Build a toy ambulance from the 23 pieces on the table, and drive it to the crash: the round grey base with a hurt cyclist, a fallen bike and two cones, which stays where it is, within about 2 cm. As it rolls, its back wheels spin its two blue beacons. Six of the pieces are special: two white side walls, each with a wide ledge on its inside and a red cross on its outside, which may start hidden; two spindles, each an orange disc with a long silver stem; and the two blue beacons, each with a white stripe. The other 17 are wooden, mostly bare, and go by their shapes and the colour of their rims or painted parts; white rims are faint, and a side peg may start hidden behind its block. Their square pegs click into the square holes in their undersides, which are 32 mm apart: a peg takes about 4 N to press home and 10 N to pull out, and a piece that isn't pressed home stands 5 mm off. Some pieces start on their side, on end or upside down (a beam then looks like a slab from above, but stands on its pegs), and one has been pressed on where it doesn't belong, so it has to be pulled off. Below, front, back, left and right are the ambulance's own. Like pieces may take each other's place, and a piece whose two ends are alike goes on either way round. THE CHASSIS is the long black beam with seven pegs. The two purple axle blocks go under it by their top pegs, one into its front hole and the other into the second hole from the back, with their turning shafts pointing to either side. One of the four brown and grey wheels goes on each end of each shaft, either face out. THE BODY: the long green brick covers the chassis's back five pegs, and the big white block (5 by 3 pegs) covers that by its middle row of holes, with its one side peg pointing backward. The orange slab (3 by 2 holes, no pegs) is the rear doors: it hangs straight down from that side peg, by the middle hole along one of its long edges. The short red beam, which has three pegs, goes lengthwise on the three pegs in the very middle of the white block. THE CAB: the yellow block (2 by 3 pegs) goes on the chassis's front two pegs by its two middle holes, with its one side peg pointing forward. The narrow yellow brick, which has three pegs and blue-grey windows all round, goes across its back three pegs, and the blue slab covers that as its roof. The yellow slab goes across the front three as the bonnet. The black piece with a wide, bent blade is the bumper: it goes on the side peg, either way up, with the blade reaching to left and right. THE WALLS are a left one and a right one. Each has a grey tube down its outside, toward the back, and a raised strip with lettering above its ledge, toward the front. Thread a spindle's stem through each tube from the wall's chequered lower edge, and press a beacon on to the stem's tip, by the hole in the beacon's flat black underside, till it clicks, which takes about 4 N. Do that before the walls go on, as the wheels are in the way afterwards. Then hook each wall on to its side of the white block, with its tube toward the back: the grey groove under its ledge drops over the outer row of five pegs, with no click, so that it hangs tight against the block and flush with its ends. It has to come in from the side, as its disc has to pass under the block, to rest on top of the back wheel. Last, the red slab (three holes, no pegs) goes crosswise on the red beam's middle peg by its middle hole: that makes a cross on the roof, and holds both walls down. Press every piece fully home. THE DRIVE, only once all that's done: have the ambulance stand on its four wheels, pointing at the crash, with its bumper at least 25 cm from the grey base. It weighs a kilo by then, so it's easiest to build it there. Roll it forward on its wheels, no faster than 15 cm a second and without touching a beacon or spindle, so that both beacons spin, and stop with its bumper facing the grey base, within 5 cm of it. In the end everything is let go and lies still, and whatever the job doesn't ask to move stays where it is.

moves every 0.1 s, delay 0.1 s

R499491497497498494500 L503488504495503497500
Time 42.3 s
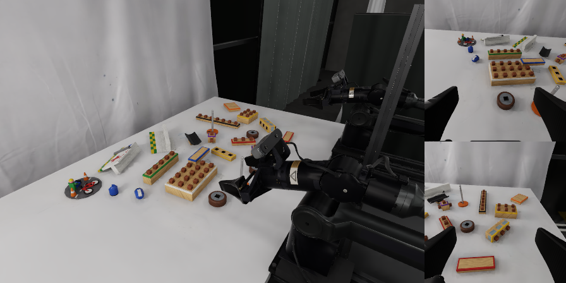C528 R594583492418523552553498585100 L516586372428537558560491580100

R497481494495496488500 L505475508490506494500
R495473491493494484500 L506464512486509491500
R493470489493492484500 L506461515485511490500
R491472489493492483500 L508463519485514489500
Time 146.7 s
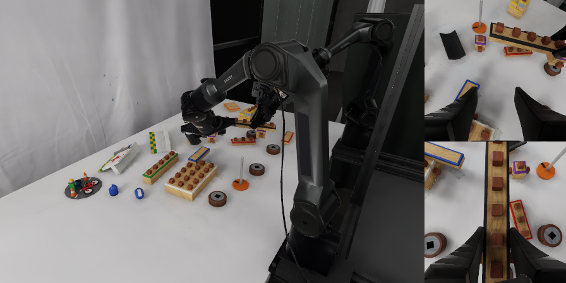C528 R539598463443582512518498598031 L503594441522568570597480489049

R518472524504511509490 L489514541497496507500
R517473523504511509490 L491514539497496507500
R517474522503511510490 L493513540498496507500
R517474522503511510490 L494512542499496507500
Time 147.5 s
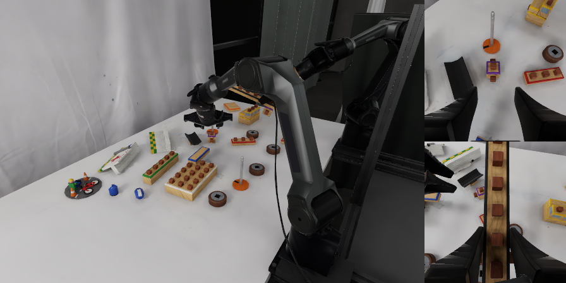C528 R548579477431565532542501591031 L502600469509571570600494492049

R511485513503506507490 L500508528501497504500
R507491509502504504490 L499511520501497503500
R505497505502502502490 L497514514501497502500
R503500502 L497516510
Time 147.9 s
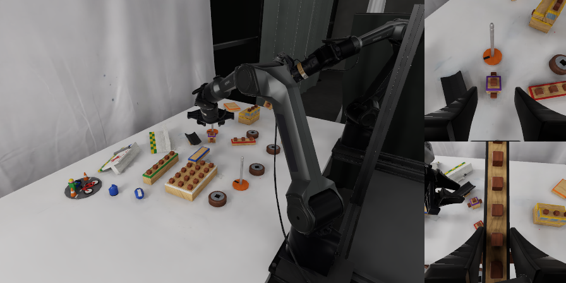C528 R550575481429561536547503588031 L503603476506571570600498493049

R503501501 L497514509
R502501500 L497511508
R502501500 L497510508
L498509508
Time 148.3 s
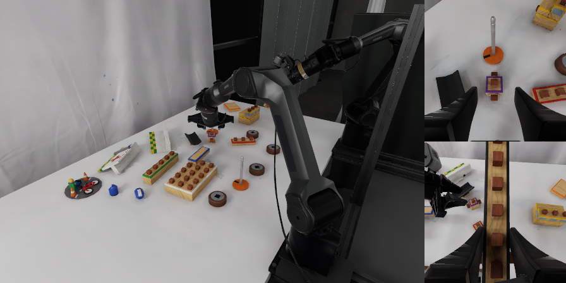C528 R550575481429560537548503588031 L503606478506571570600497494049

L498510508
L498508506
L498505505
L497503504
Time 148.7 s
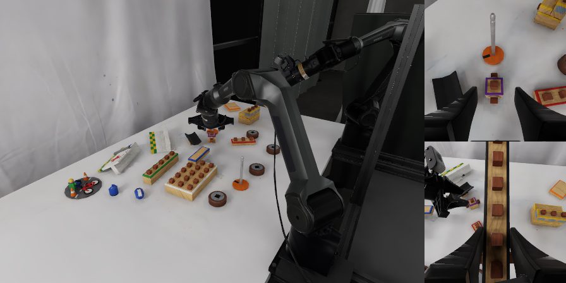C528 R551575481429560537548501588031 L503608479506571570600497494049

L497502503
L497503503
L498503503
L498503502
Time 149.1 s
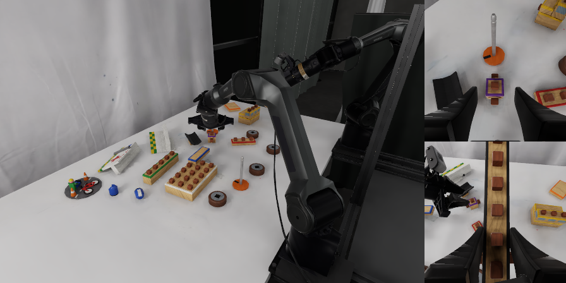C528 R551575481429560537548502588031 L502608479505571570600498495049

L499501501
hold
hold
hold
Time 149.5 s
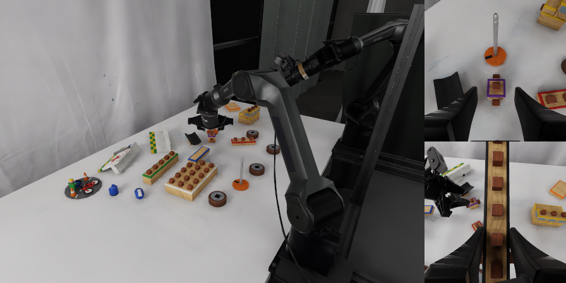C528 R551575481429560537548501588031 L502609480504571571600498496049

hold
L500507503
L500515505
L500519507
L500519506
L500515505
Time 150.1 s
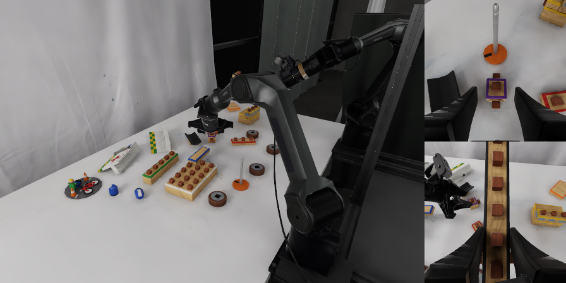C528 R551575481429560537548501588031 L502614481505571570600498495049

L499509504
L499506504
L499505504
L500506504
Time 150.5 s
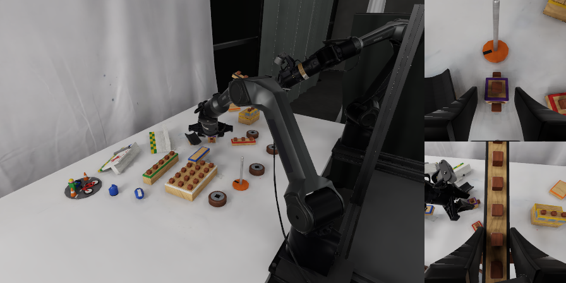C528 R551575481429560537548501588031 L502617483504571571600498496049

L500507504
L501508504
L500505502
L500502501
